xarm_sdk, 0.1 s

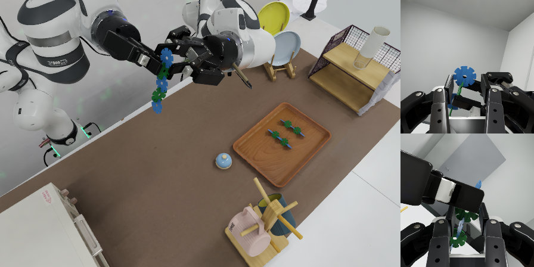R 567 -202 636, 100 5 6, -1 -69 72, 32. L 566 -185 651, 4 -91 42, -96 8 26, 43. Camera 877 -376 957, -42 36 -83, 65 76 -1
right.set_servo_cartesian([567.1, -202.0, 636.5, 85.0, -43.5, 96.2])
right.set_gripper_position(313)
left.set_servo_cartesian([566.0, -185.4, 650.9, 31.6, -60.3, 57.2])
left.set_gripper_position(413)

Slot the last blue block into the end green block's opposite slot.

right.set_servo_cartesian([563.4, -204.1, 635.4, 85.1, -43.9, 96.4])
right.set_gripper_position(0)
left.set_servo_cartesian([567.2, -185.5, 655.6, 30.6, -60.3, 58.5])
left.set_gripper_position(408)
